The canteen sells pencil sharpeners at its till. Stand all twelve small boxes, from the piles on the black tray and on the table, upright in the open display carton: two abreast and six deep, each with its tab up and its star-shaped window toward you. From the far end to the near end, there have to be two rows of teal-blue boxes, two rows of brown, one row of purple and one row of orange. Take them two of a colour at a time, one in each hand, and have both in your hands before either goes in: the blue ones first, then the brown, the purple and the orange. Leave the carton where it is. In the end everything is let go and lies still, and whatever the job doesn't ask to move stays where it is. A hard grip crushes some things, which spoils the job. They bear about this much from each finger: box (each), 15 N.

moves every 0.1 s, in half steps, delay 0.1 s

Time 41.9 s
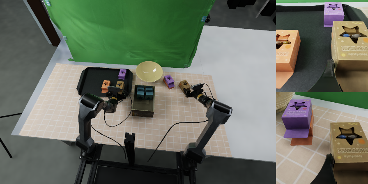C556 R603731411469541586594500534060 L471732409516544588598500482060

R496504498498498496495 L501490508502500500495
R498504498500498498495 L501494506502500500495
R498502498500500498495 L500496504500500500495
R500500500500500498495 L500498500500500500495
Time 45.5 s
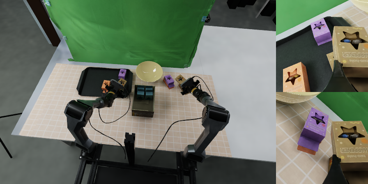C556 R587712410481548586570446546045 L474716406529551581577538449045

R416466471504468407500 L513476468514574589500
R414468467502466405500 L510474467516576593500
R411470463498462406500 L508472465519578597500
R411472459496458406500 L506472465519580601500
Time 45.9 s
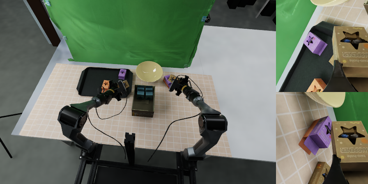C556 R572704406490553584520418554045 L476711401534561572523569431045

R411472457492454408500 L502472466521580604500
R409468458490450409500 L502472464522582606500
R406470454487448415500 L500472464521580604500
R408474450483448419500 L498472466519578603500
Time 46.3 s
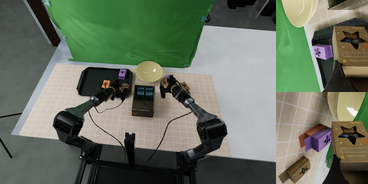C556 R556698399495560580462425554045 L476704396528570566451569447045

R412480449482446424500 L497474468519572597500
R414486447478444428500 L493476471518566595500
R420496446477444434500 L491478473516558587500
R424508448473446439500 L491478477515552579500
